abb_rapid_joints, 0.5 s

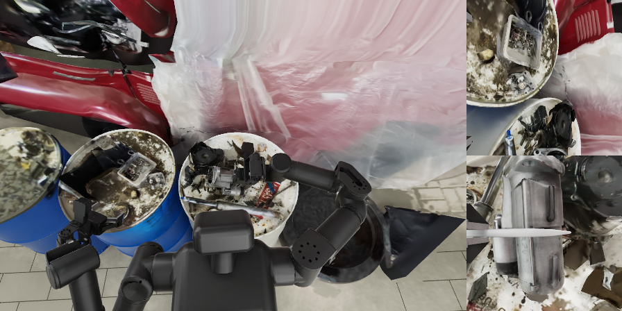R joints -82 -52 84 -120 -162 21 -68, 382 -57 148, 14 32 -94, 4 -95 -32, 8. L joints 32 26 74 -154 25 71 -67, 261 424 231, 76 -31 -57, -39 -92 -3, 107. Camera -120 -28 1176, 53 -2 -85, -4 -100 -1
T_ROB_R: MoveAbsJ [-81.5,-51.6,84.1,-120.2,-162.0,20.7,-68.0], vmax, fine, tool0;
T_ROB_R: g_MoveTo 8.2;
T_ROB_L: MoveAbsJ [32.3,26.0,74.1,-153.5,25.1,71.2,-67.1], vmax, fine, tool0;
T_ROB_L: g_MoveTo 106.6;

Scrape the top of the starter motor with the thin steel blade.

T_ROB_R: MoveAbsJ [-81.3,-50.0,83.8,-120.9,-161.2,19.2,-67.3], vmax, fine, tool0;
T_ROB_R: g_MoveTo 0.0;
